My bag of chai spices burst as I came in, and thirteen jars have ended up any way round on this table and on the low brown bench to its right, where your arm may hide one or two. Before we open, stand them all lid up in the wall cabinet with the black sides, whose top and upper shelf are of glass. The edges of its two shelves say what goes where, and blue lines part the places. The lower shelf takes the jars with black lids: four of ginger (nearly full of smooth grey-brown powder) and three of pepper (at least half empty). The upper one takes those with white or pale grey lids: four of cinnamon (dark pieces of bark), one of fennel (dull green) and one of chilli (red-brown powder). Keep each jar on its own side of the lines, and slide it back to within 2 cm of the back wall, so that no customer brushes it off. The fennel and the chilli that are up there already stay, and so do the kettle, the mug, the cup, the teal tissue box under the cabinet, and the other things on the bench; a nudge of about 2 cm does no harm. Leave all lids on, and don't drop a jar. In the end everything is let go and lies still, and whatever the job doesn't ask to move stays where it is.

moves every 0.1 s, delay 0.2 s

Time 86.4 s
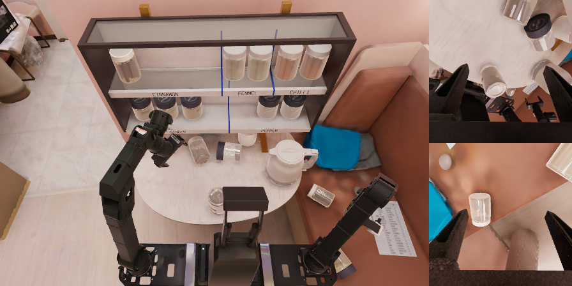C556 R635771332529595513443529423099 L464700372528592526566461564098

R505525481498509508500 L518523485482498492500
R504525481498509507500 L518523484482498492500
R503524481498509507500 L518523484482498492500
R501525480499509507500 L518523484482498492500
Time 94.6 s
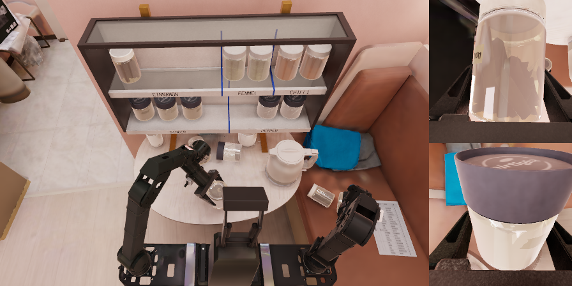C556 R627742344550572548490560421083 L501726344561570465550500587080

R489471516507491490490
R489471516507491490490
R487468517508490489490
R488470516508491491490
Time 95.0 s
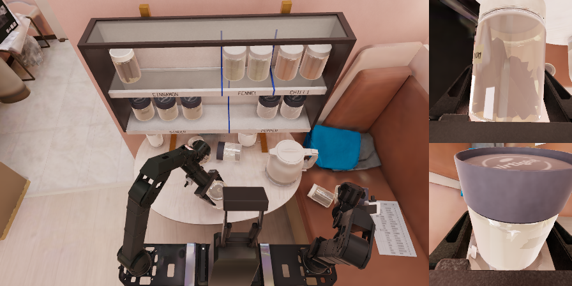C556 R623733348553563557507564424083 L501726344561570465550500587080

R488469515508491491490 L495501501503501502490
R487466516508490489490 L491502502505502504490
R487468515508491490490 L491501502505502504490
R486467515508492491490 L488501504508502504490
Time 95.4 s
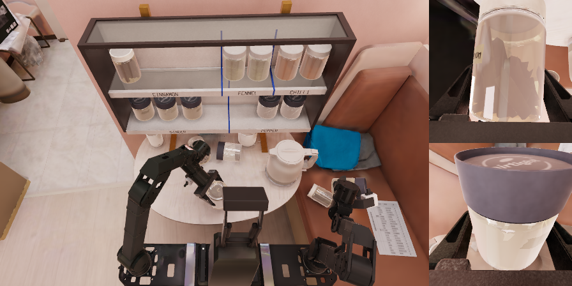C556 R618722353552550569525568432083 L500727344559573466551499586080

R485465515508491490490 L484503506512503506490
R485465515508490491490 L484503505511503506490
R484466515508491491490 L485503505510503506490
R482465515508490490490 L483503506511504507490
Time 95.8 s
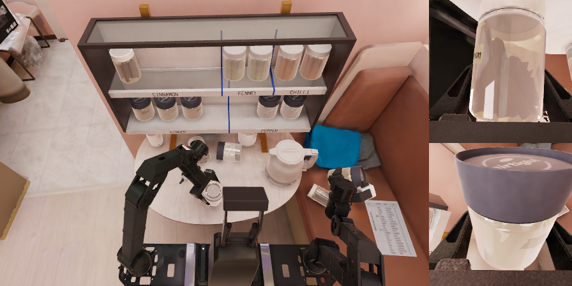C556 R613711357549538579542569441083 L495728346551582473555493583080

R482467515508490491490 L484502506511503506490
R481467515508491492490 L483502505511503506490
R477468516508490491490 L481503506512504507490
R477470516507490492490 L483503506510504506490
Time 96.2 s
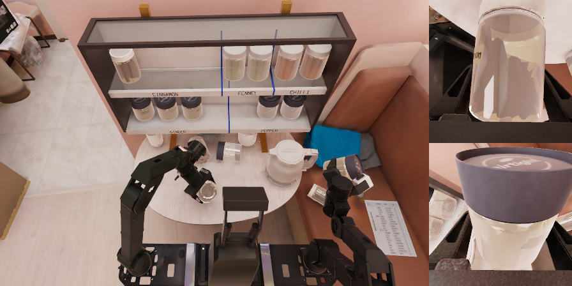C556 R606701362543527586557566451083 L488730348542589483561486578080

R476474515506490493490 L482503507512504507490
R474477516505490492490 L478504508514505509490
R481484511504493496490 L486502504509503506490
R482488510504494497490 L487502504508503505490
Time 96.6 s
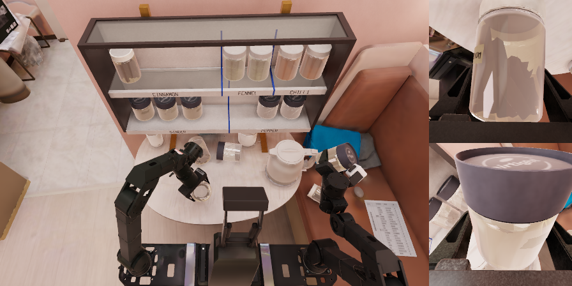C556 R597692367533516593572560464083 L480731351531595496568481571080

R482489510503494496490 L485503507510504507490
R480489510503493496490 L485501506510504507490
R488492506502496498490 L492500503506502503490
R490492505503497499490 L493501502505501502490
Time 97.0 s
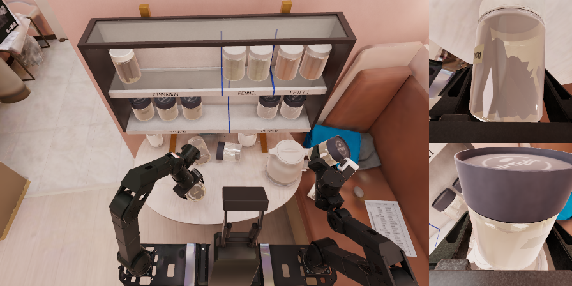C556 R591690370527513596578556471084 L475732353522597506573480565080

R490493506503498499490 L492501503505502504490
R489494506502497499490 L492501503505502504490
R490495505501497499490 L493500503505502503490
R491493504502497499490 L493500502505502502490
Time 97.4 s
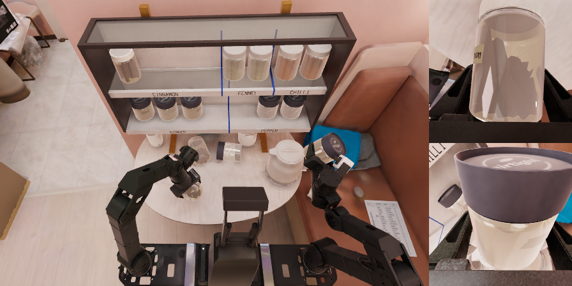C556 R588689372524511596580554474084 L472733354518598511575479562080

R491493505502497499490 L494500503505502502490
R491494505502498499490 L494501503504501503490
R493494504 L496500502503501502490
R495495502 L498500501
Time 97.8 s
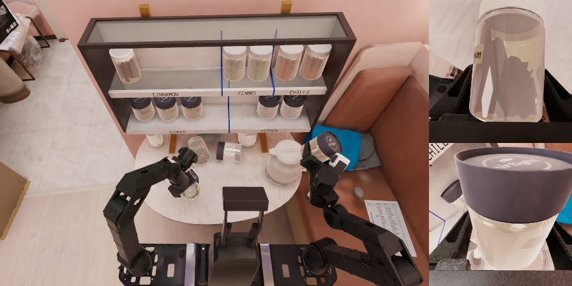C556 R585688373521511597582552476084 L470733355515598516578479559080

R498495502
R498495502
R498495501
R498495501
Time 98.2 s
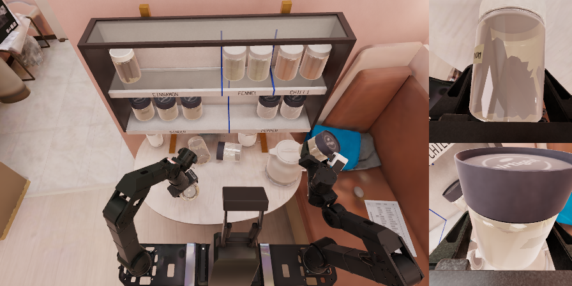C556 R584688373521510597582552477084 L469734355514598516578479559080

R499496501
R500498501
hold
hold
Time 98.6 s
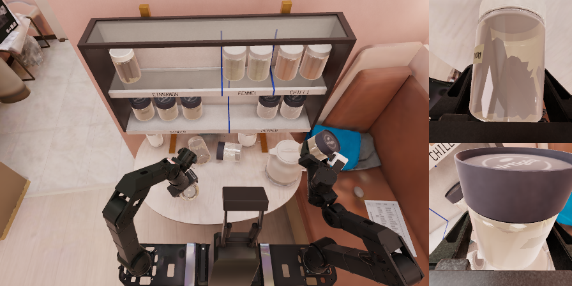C556 R584687373521509597582553478084 L469733355514597517578478558080

R488498504501496497490 L490501504506502505490
R476496509501493495490 L480502508512505510490
R469498511501491494490 L477502508514506511490
R468499510500491494490 L477503507514506511490
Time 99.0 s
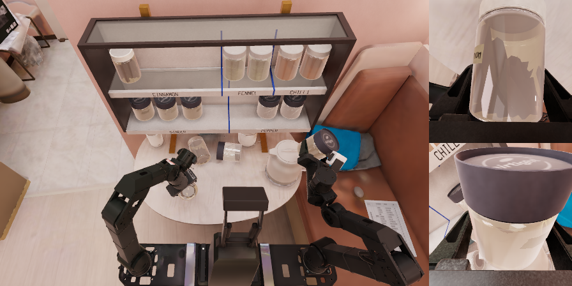C556 R580685375516507598585550482084 L465734357508596525582479554080

R468500509500492494490 L477504507514506511490
R468499509501492495490 L477505507513506512490
R468500510501492495490 L477505507513505512490
R468502509501492494490 L477505507513505512490
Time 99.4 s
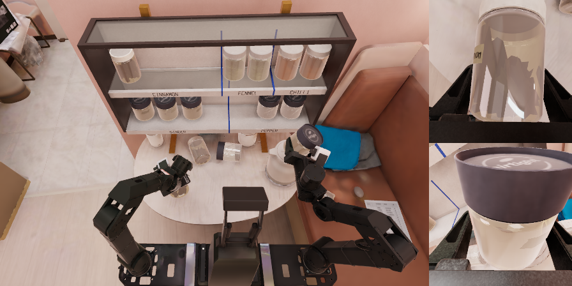C556 R567685379506505600591542493084 L455735361495589545590484541080

R468502509501492494490 L477506507513505512490
R468503509501492495490 L477507507513504511490
R466503509501491495490 L483518504509502508490
R463504510501491494490 L489528502505501505490
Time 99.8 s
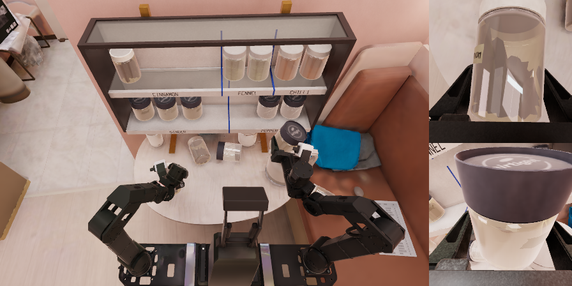C556 R554686383494504600594533504084 L446737365484576564595494531080

R463504510501491493490 L492534501502501504490
R463505510502491494490 L494530499500500503490
R463505510502492494490 L496525498
R475504506501495496490 L498515498
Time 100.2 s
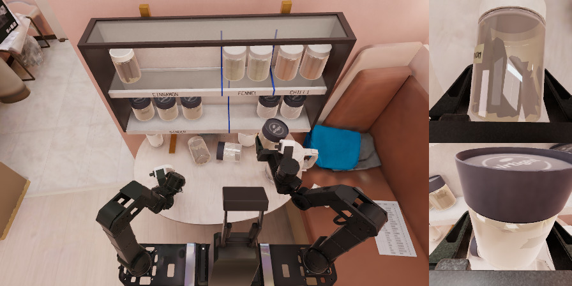C556 R539688387483503599596523516084 L444747366482572567596496529080

R477503505501494497490 L499507499499500501520
R475501506502494496490 L500502500500500500520
R469504507502493495490 L500501500500500500517
R467506507502493495490
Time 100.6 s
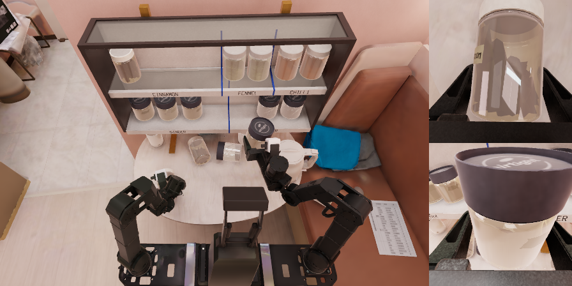C556 R530689389476502597596517524084 L444750366482572567595496529097

R465506509502493494490 L498501501494500499500
R463505510503492494490 L498500503489500497500
R470504508503493496490 L499497507490499497500
R473504508502495497490 L499496509489500496500
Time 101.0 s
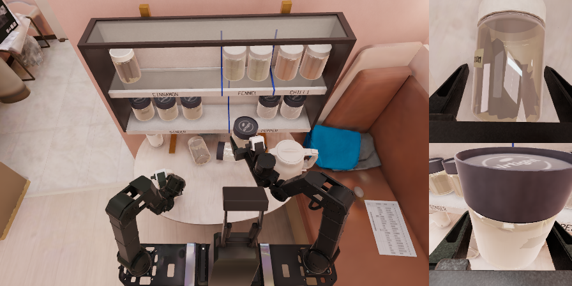C556 R516692393466502594594507534084 L443751366484579559596498529098

R473503510502495496490 L498498508486500496500
R473504515502495496490 L497498509486499495500
R476505519502496497490 L498499509485499495500
R482505527501498498490 L497502508485499496500
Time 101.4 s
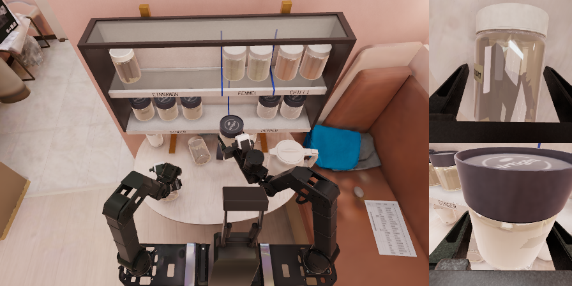C556 R507694396461501592592502539084 L443750368489588546596497529098

R489504534 L497502508486499496500
R495501530 L498502506489499497500
R496500528 L498501505495499499460
R495500529 L500501502499500499460
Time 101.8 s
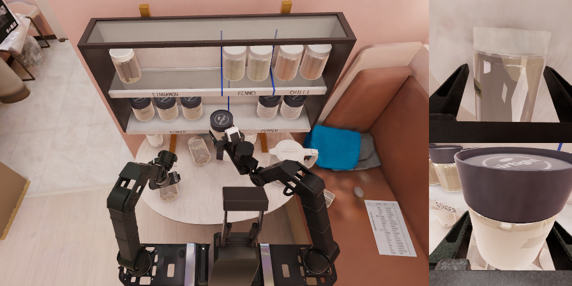C556 R501696407459501591591500541084 L442750370494596528595497530098

R496501532 L500501500499500499460
R497502533 L500500500499500500460
R496501533 L500492500500500500460
R497500532 L500485499500500500460
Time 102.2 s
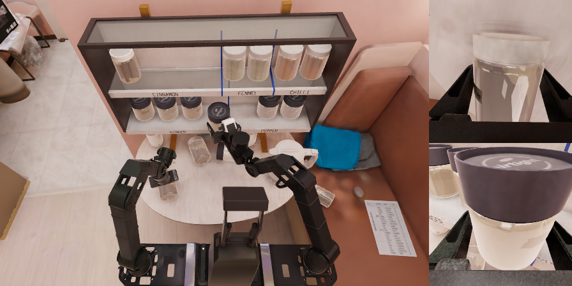C556 R498698420459501591591499541084 L442750370494596526595497530079

R499499520 L500487501
R499499517 L501483503
R498499517 L500482502
R498500518 L500480503
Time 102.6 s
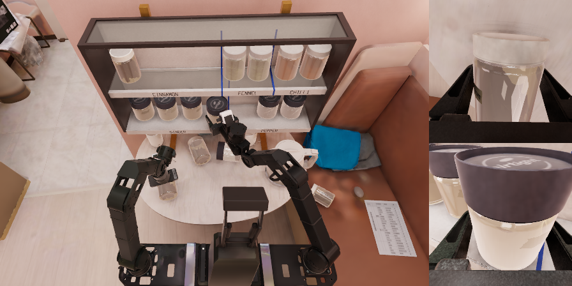C556 R496698428459501591591499541084 L442746369494597525595498530079

R500502516 L501482503
R500500513 L501486502
R500499510 L500488501
R501498509 L500489501
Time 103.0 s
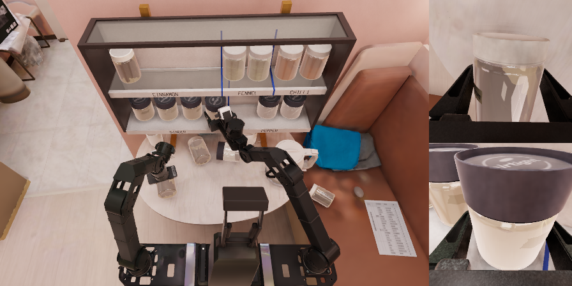C556 R495700433459501591591499541084 L442741370494596526595498530079

R501498508 L500490501
R500498508 L500490502
R500499508 L500490502
R501498506 L500493502
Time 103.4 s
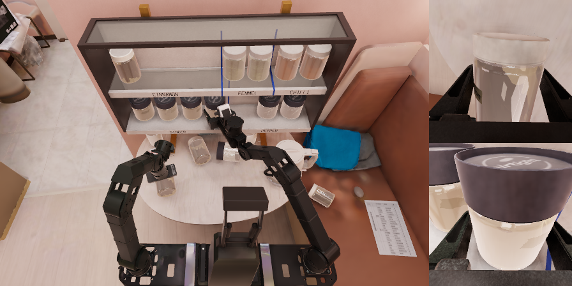C556 R495700436459501591591499541084 L442738370494597525595498530079

R502498503 L501496501
R502498501 L500497500
R502498501 L500497501
R502498501 L500498501
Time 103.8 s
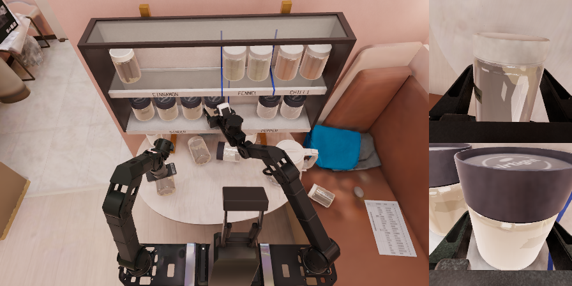C556 R495700437459501591591500541084 L442736370494596526595498530079

R502498500 L500498501
R502498500
R501498500
R501498500
hold
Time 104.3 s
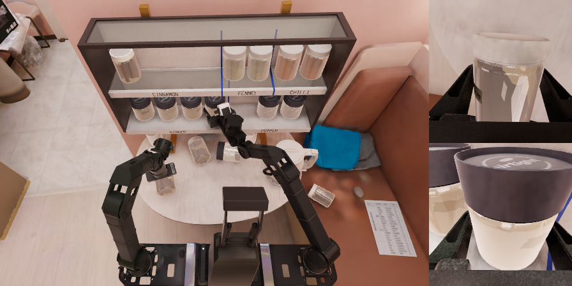C556 R495700438459501591591500541084 L442736370494596526595498530079

hold
hold
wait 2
R500500500500499500514
R500500500500499500512
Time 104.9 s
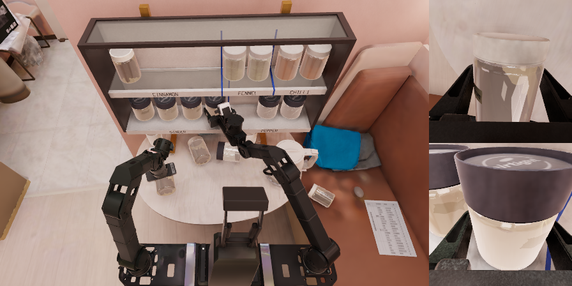C556 R495700438459501591591500541084 L442736370494596526595498530079

R499500500500500500509
R497505499
R503507485
R509507472
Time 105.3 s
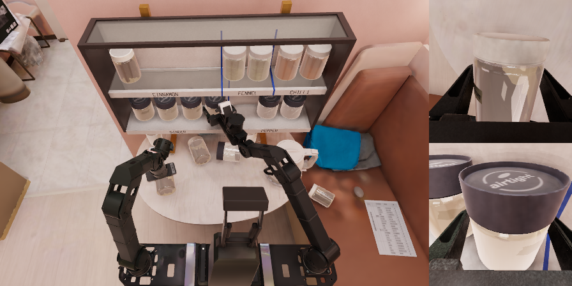C556 R496697438459498591591500541094 L442736370494596526595498530079

R507506475
R507506474
R510509470
R506511476498499498500
